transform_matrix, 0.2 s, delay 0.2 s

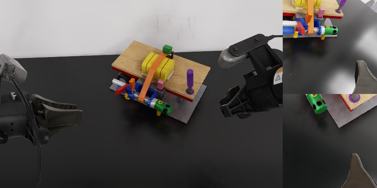R 291 -153 191, 44 25 -86, 48 -88 -1, 32. L 245 150 228, 39 -77 -50, -72 -60 36, 22. Camera 14 19 567, 62 2 -78, -1 -100 -3
right matrix: 0.759 0.478 0.442 0.291 0.406 -0.878 0.252 -0.153 0.509 -0.012 -0.861 0.191; gripper: 0.032
left matrix: 0.573 -0.718 0.394 0.245 -0.217 -0.598 -0.772 0.150 0.790 0.357 -0.499 0.228; gripper: 0.022

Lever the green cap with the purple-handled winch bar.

right matrix: 0.766 0.475 0.434 0.274 0.405 -0.880 0.248 -0.164 0.499 -0.014 -0.866 0.192; gripper: 0.034
left matrix: 0.573 -0.719 0.394 0.245 -0.219 -0.597 -0.771 0.150 0.790 0.356 -0.500 0.227
